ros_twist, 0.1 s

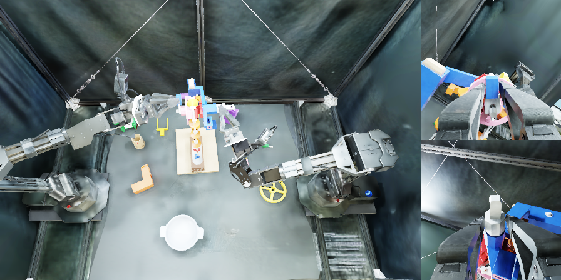R 157 -58 385, 88 32 36, 37 2 -93, 24. L 172 74 412, 22 -95 21, -79 -5 61, 15. Camera -251 -6 1043, 43 -2 -90, -2 -100 2

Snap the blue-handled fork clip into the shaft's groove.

right_twist: {linear: {x: 0.003, y: -0.004, z: 0.003}, angular: {x: 0.00, y: 0.00, z: 0.00}}
right_gripper: {position: 0.018}
left_twist: {linear: {x: -0.012, y: 0.000, z: -0.007}, angular: {x: 0.00, y: 0.00, z: 0.00}}
left_gripper: {position: 0.000}
